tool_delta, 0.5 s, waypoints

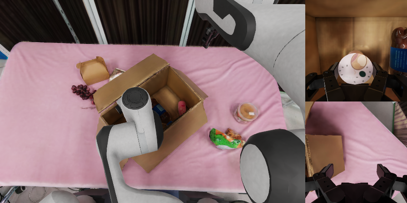R 236 577 472, 0 100 0, 77 0 64, 85. L -45 777 184, -1 100 1, 78 0 62, 61. Camera 855, 1 93 36, 100 -1 0

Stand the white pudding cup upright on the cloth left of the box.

R500500500 L496499465499499498460
